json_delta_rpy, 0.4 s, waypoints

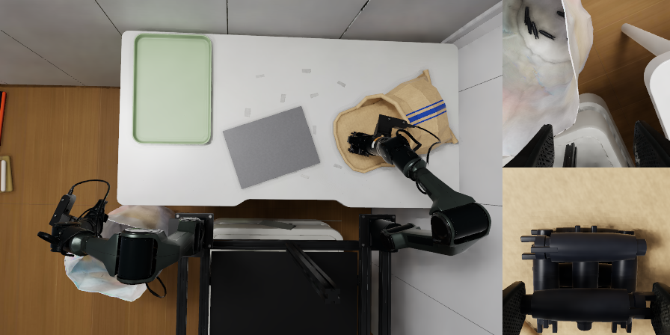R 290 -256 62, 19 -5 -98, -20 -98 2, 71. L 18 588 106, -1 6 -100, 92 -38 -3, 44. Camera 160 190 1116, 4 -6 -100, 2 -100 6

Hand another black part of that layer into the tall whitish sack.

{"right": {"position": {"x": -6.0, "y": 110.7, "z": 54.3}, "rotation": {"roll": 13.8, "pitch": 12.4, "yaw": -9.1}, "grip": 0.30}, "left": {"position": {"x": 140.7, "y": -104.7, "z": 33.9}, "rotation": {"roll": -9.1, "pitch": -14.6, "yaw": -16.8}}}
